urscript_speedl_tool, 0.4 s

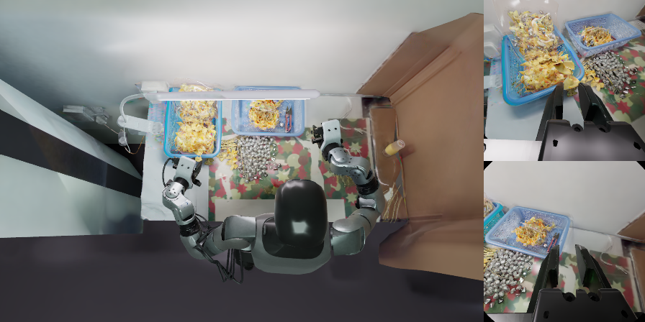R 254 946 331, -19 51 84, 98 1 22, 22. L -152 997 225, 35 53 77, 91 0 -42, 20. Camera 1129, 0 98 22, 100 0 0

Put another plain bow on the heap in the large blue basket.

speedl(in_tool([0.000, 0.000, 0.000, 0.00, 0.00, 0.00]), a=5) # right
rq_move(188) # right
speedl(in_tool([-0.001, -0.036, 0.022, 0.12, 0.02, -0.11]), a=5) # left
rq_move(215) # left
